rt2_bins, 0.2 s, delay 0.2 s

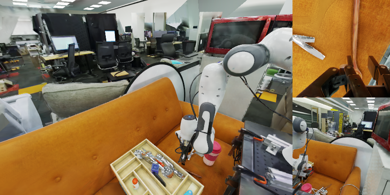R 435 81 136, -7 11 -99, -16 98 12, 31. Camera 324 594 907, 55 -68 -50, -79 -61 -3

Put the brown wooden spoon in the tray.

0 128 128 128 128 128 128 164
